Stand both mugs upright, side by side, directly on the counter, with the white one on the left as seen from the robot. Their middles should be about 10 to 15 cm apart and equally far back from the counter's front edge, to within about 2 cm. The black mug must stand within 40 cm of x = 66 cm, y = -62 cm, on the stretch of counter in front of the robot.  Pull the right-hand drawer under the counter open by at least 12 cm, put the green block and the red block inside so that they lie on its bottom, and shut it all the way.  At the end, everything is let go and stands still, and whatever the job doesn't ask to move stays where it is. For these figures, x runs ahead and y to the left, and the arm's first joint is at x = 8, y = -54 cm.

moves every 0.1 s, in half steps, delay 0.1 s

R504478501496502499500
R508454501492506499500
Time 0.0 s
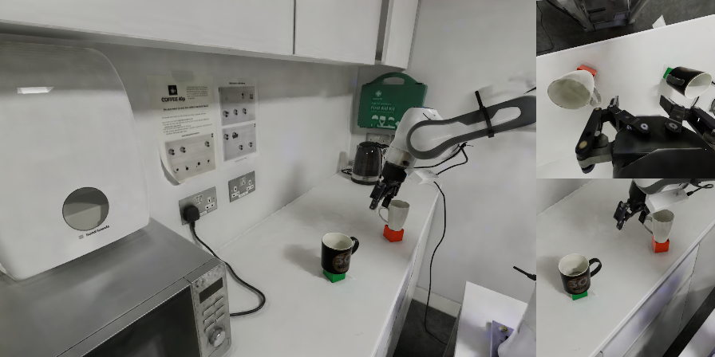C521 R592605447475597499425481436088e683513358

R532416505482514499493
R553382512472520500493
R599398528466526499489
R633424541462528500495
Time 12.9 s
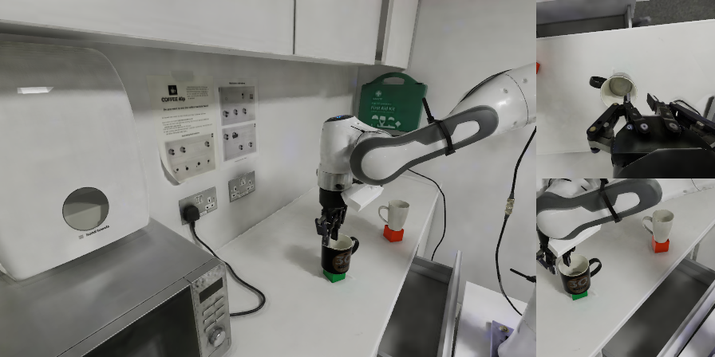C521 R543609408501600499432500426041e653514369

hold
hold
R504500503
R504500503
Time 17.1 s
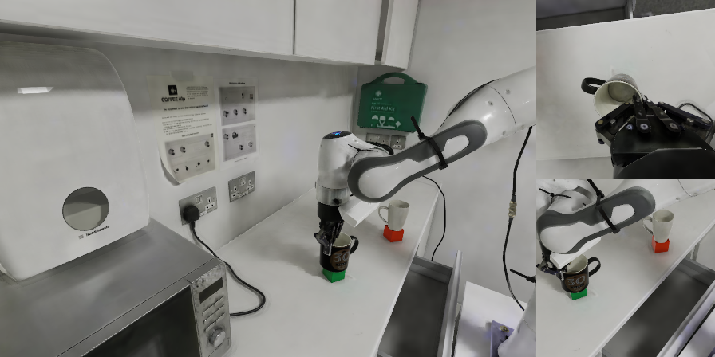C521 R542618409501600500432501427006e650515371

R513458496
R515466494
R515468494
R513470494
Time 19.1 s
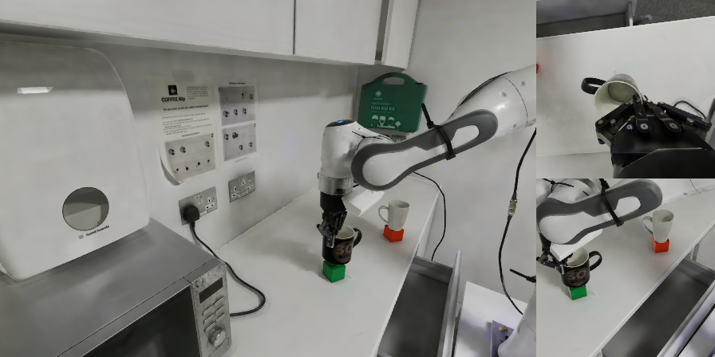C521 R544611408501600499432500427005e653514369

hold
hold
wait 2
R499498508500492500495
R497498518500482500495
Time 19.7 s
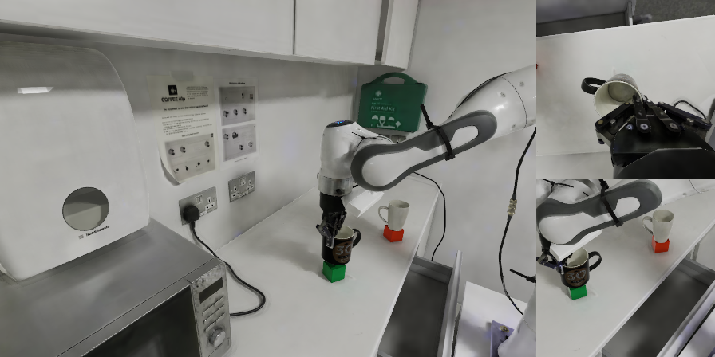C521 R544612408501600499432500427005e653514370

R492498535500466500495
R490498553500454500495
R483498568500444500495
R480498578500436500495
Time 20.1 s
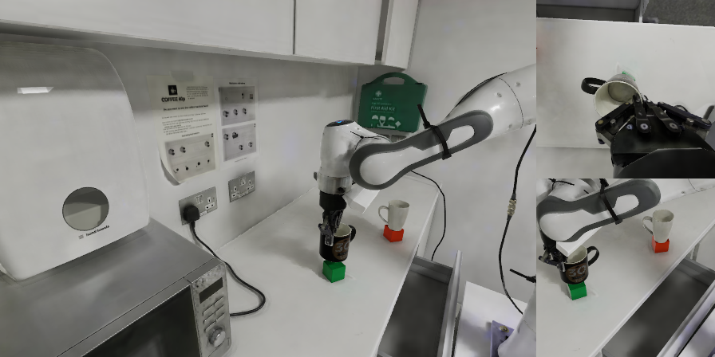C521 R544612411501600499443500418005e652514370

R477498585500432500495
R474498587502428500495
R475500585502426498495
R475504583502426498495
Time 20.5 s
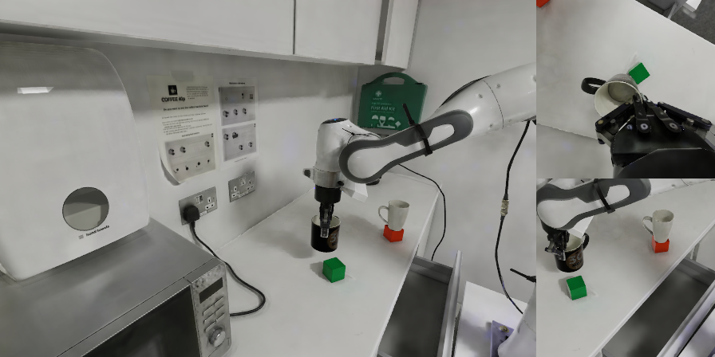C521 R542612423500600499478499402005e648516374

R476510575502428498495
R479516570503428496495
R480530562503442496495
R483544558503458496495
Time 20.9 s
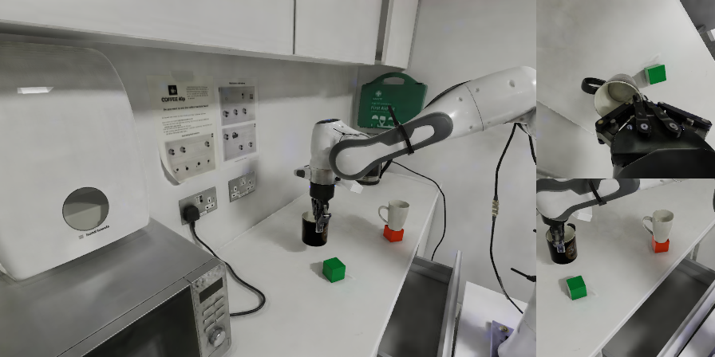C521 R540615432500600499515499401005e643518379

R485554546502474498495
R488558537504486499495
R490554527504494499495
R493548519
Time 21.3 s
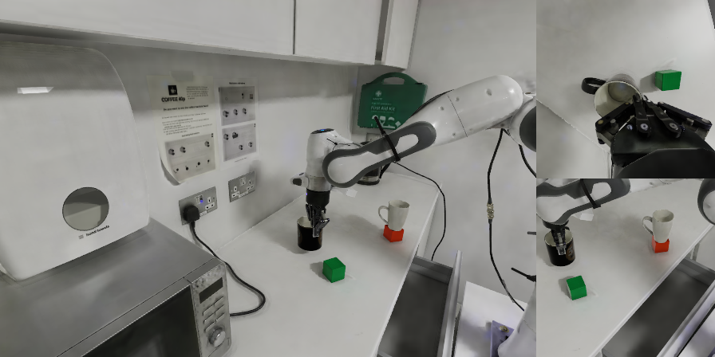C521 R538623437500600498528498404005e639521383

R498538514
R500528512
R502522510
R505520509
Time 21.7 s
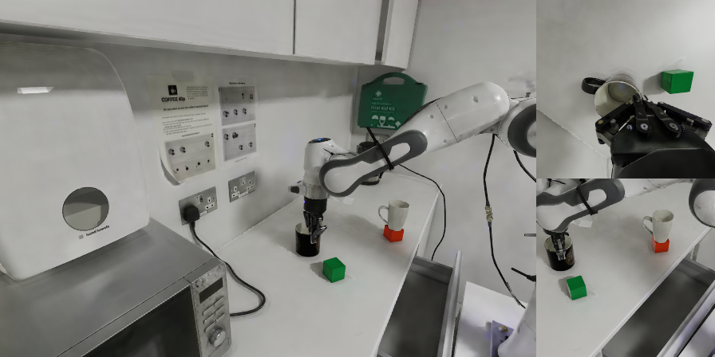C521 R537629438501600498528498404005e636522385

R505512509
R507512507
R507512507
R507512507
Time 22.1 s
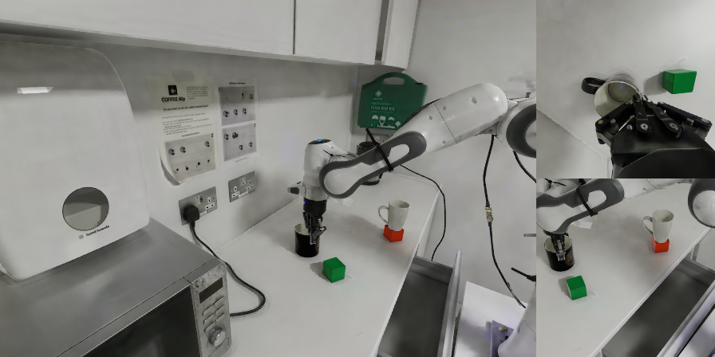C521 R537630438500600499528499404005e636523385

R507512505
R507512505
R507510505
R508510503
R506508501
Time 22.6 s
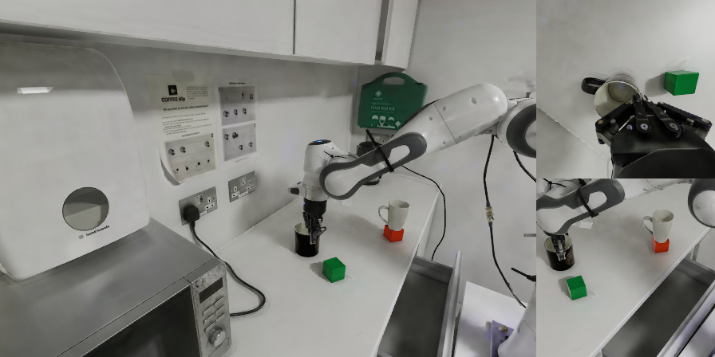C521 R537630439500600500529500404005e636523385

R506508499
R506508499
R506508499
R506506499498500498531
R506504499498500498531
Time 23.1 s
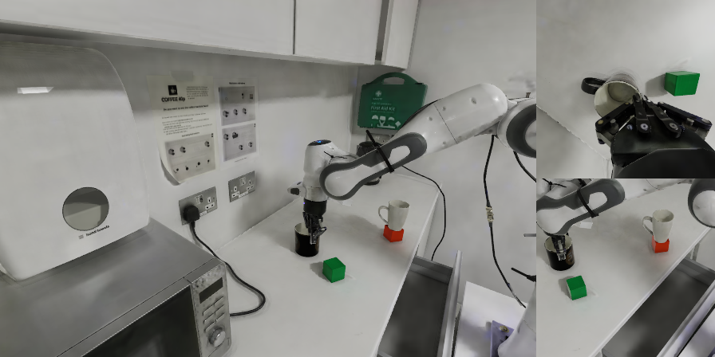C521 R537630439500600501529501404006e636523385

R504502499498500498529
R500492500500500500519
R496466501500500502510
R494446501
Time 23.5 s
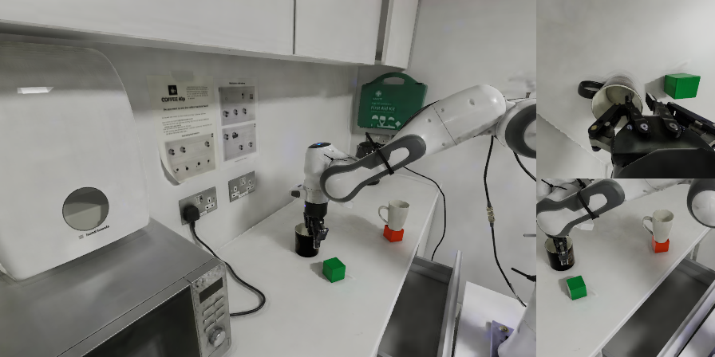C521 R538632439502600500529499404036e636523385

R496416501
R500390502
R543372511498514500508
R582366521498526500508
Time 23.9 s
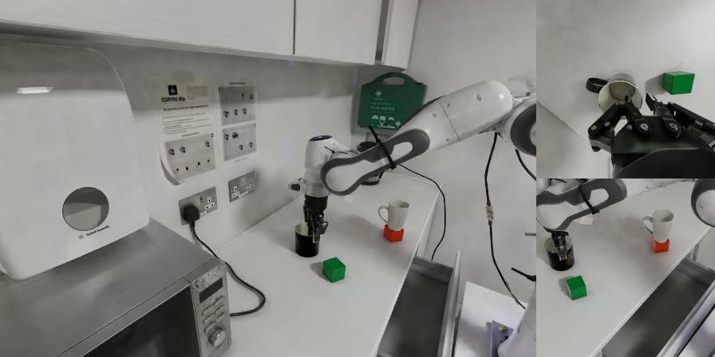C521 R538625440500600501529501404037e638521384

R631384533496540499515
R663406534496550499509
R682426528494556501517
R687438523494558501509
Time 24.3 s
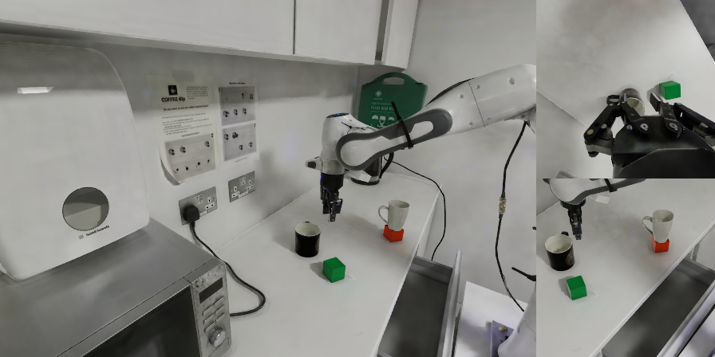C521 R555611449501600503511502401054e649516379

R685440519495558503517
R683440519495558503509
R681440518495558503517
R681442520497558504509
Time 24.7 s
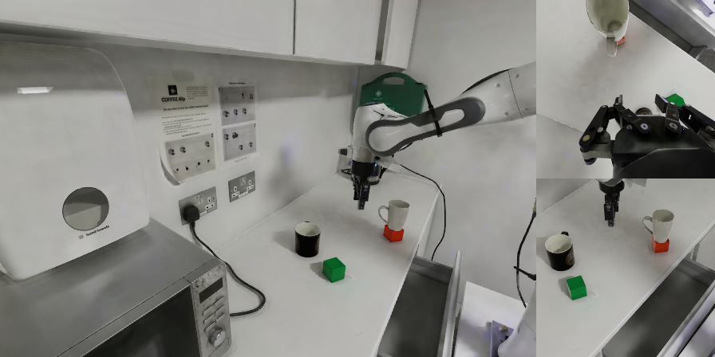C521 R583604458502600501482501402073e663513372

R676464524498552502514
R672484525498546500506
R639510516498532500506
R608524509498518500500
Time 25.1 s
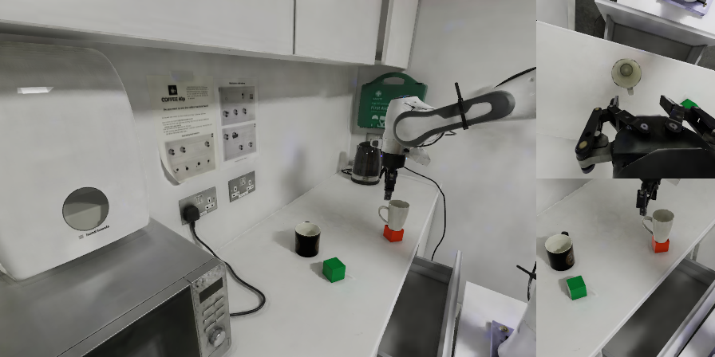C521 R610602465501600500458500409088e673512365

R559516499500508500500
R523504497
R503490496
R496482497
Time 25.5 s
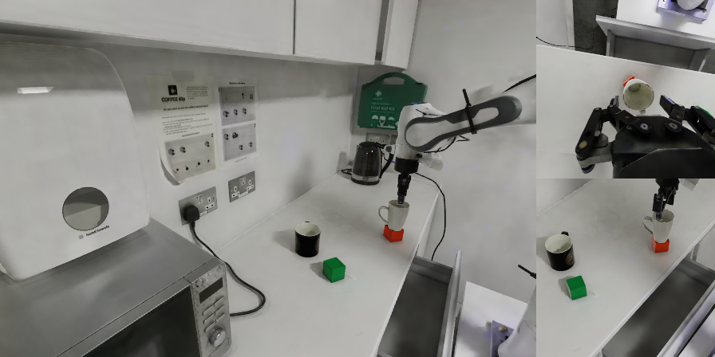C521 R621607465502600498452499412088e676512364

R496478499
R496478499
R496480499
R496486497
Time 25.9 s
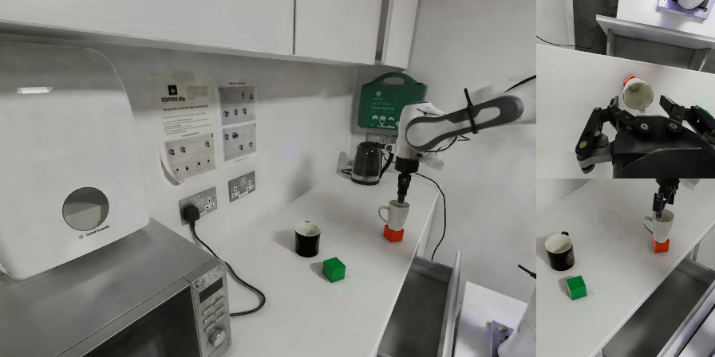C521 R620605465502600499453500412088e676512363

R498494498
hold
hold
R502504498
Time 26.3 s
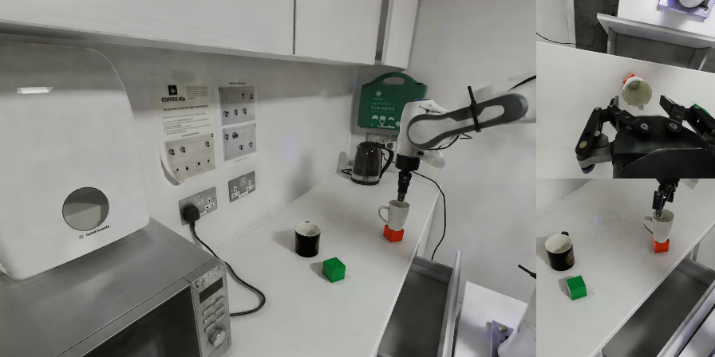C521 R620604465501600500453501412088e677512362

hold
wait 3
R500526502
R497552504
R497574506
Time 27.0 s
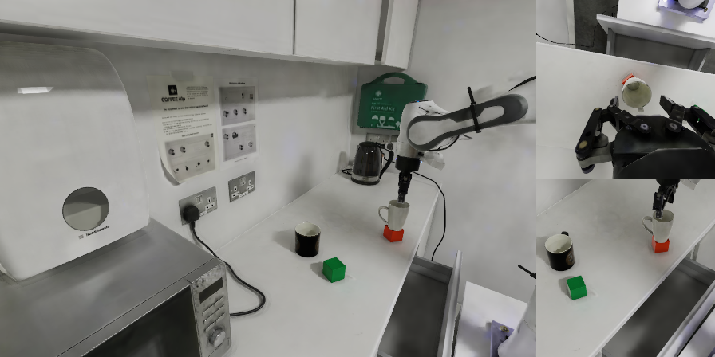C521 R620605465501600500453500412088e677512362

R496582510
R496566510
R498540512502502502460
R498518512501502504460
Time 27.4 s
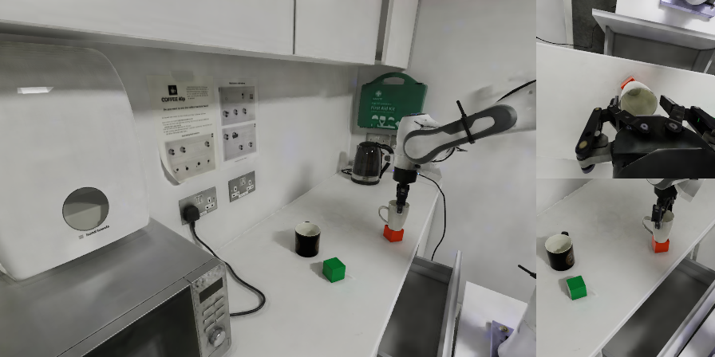C521 R620615464502600499454500411088e675512365

R498504512503502505460
R498500510503502505460
R496500510503502505460
R496500510503502505460
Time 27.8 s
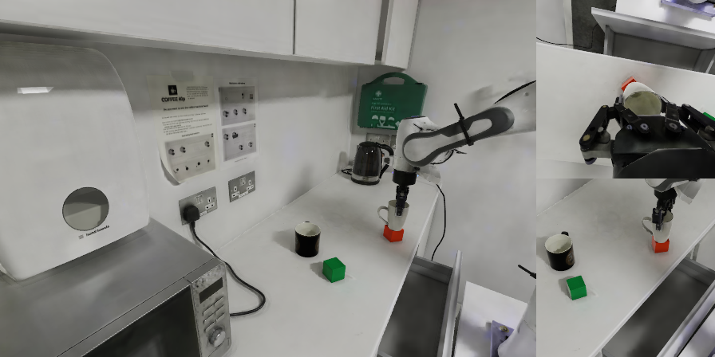C521 R620617465502600499453500411071e674512366

R497500508501502504460
R497500504
hold
R496500499
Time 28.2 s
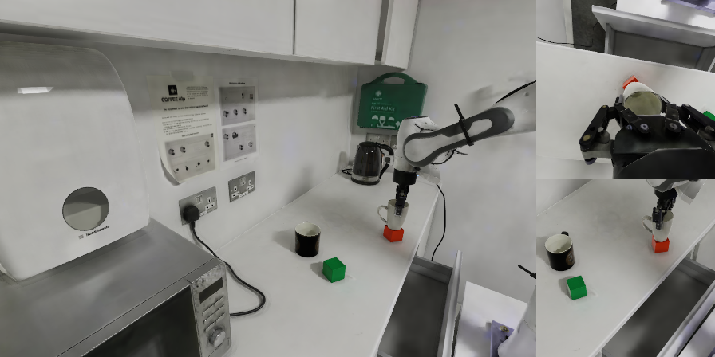C521 R620617466501600500453500412071e674512366

R496500499
R496484497
R498470498
R499446496
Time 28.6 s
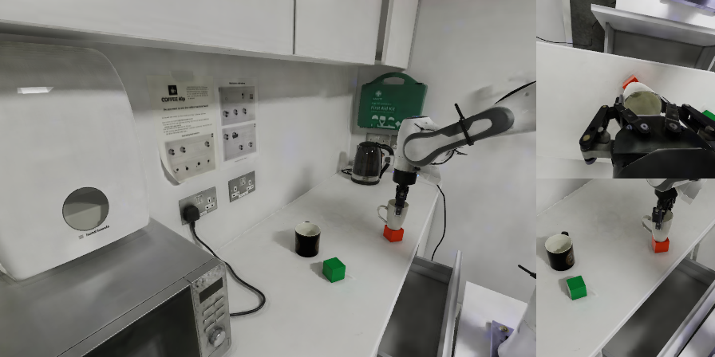C521 R620617466500600500453500412071e674512366

R499424496
R501432492
R502446490
R502466488
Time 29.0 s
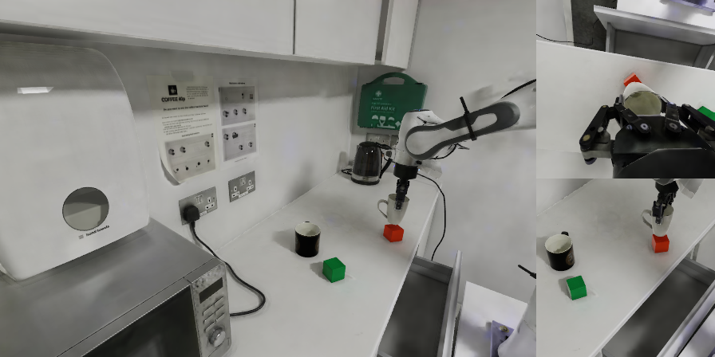C521 R620611467499600501452501412071e676512364

R502478488497498495490
R502482490497498495490
R502482490497498495490
R501484492
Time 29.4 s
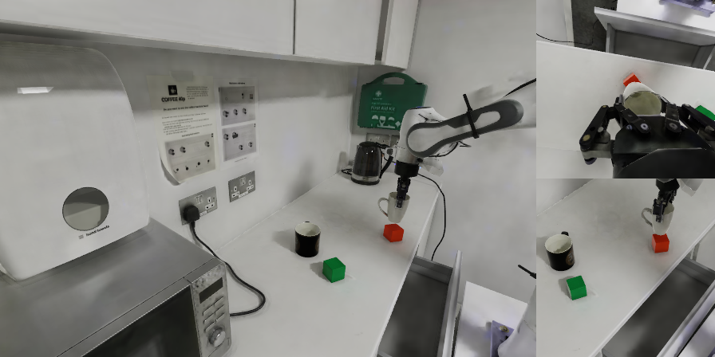C521 R620609466499600501453500412071e676512363

R501486496
R502492498
hold
hold
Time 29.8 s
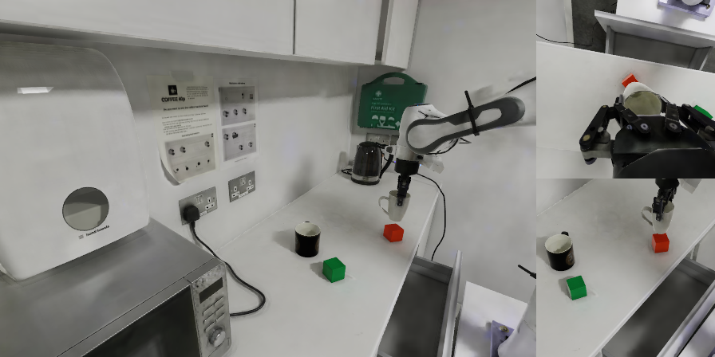C521 R620607465500600500453500412071e677512363

R504502503
hold
hold
hold
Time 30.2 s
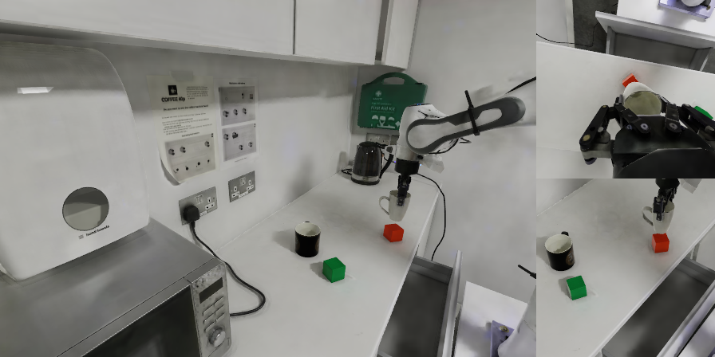C521 R620607465500600500454500411071e677512363

hold
R485484496500506500490
R469466489500508500490
R429454475500514500490
R395452461500520500490
R366466449498524502490
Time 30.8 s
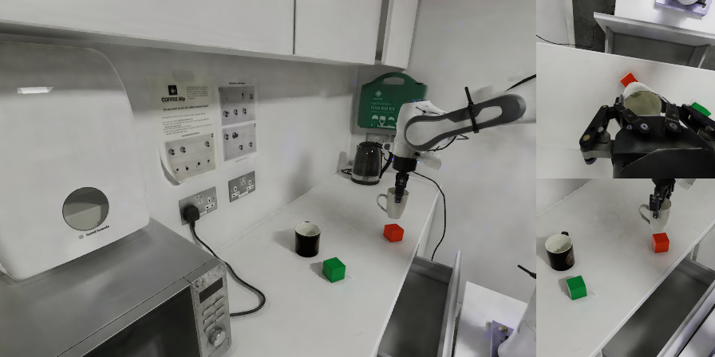C521 R615603463501600500451501413071e676512363

R349482442498524502490
R345496445496526501490
R344506449496526501490
R343510453494526501490
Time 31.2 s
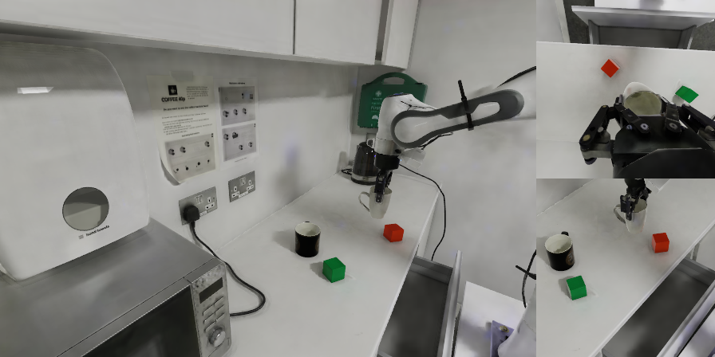C521 R594599454501600502442502418071e672512363

R341510455494526501490
R339508455494528501490
R339508455494528501490
R339508455494528501490
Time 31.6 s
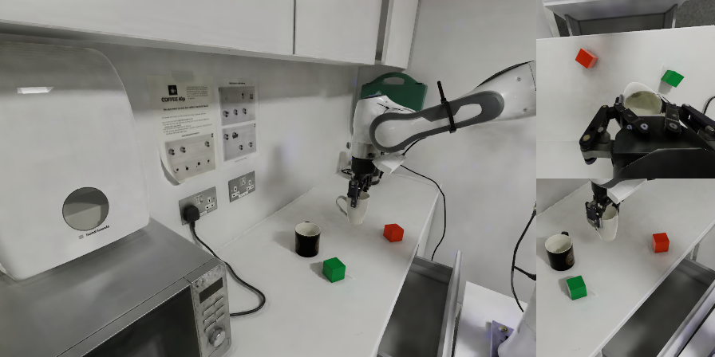C521 R572599445501600502434502425071e663512368

R337508454494526501490
R337508454494526501490
R337510454494526499490
R337514454494528499490
